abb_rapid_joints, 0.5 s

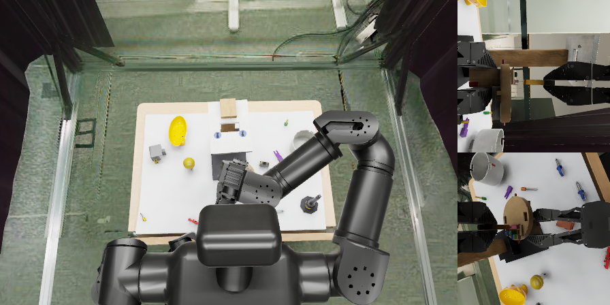R joints -102 -23 120 -142 26 56 84, 339 -24 254, 43 -11 -90, 32 95 4, 9. L joints 4 26 -63 -83 -1 -35 50, 328 -10 143, 96 -27 6, -27 -96 -1, 28. Camera 3 16 1334, 34 -1 -94, -2 -100 1
T_ROB_R: MoveAbsJ [-102.1,-22.7,119.6,-142.1,26.0,55.8,84.3], vmax, fine, tool0;
T_ROB_R: g_MoveTo 8.8;
T_ROB_L: MoveAbsJ [4.1,25.9,-62.7,-83.5,-1.3,-35.1,50.4], vmax, fine, tool0;
T_ROB_L: g_MoveTo 28.0;

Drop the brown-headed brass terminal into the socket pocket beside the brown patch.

T_ROB_R: MoveAbsJ [-103.1,-17.9,122.5,-140.9,26.7,56.6,83.4], vmax, fine, tool0;
T_ROB_R: g_MoveTo 0.0;
T_ROB_L: MoveAbsJ [4.0,25.7,-62.7,-83.7,-1.4,-34.9,50.3], vmax, fine, tool0;
T_ROB_L: g_MoveTo 14.1;
